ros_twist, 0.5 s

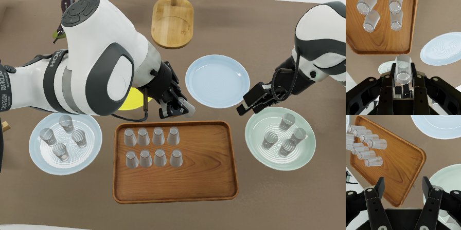R 412 -167 131, -19 54 -82, 44 -70 -57, 62. L 395 -8 161, 8 -49 -87, 99 13 2, 27. Camera -16 3 850, 49 1 -87, 6 -100 2

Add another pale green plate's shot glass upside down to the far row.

right_twist: {linear: {x: -0.038, y: -0.077, z: -0.046}, angular: {x: -0.45, y: -0.19, z: 0.16}}
right_gripper: {position: 0.062}
left_twist: {linear: {x: -0.017, y: -0.026, z: -0.041}, angular: {x: 0.51, y: 0.05, z: 0.01}}
left_gripper: {position: 0.000}
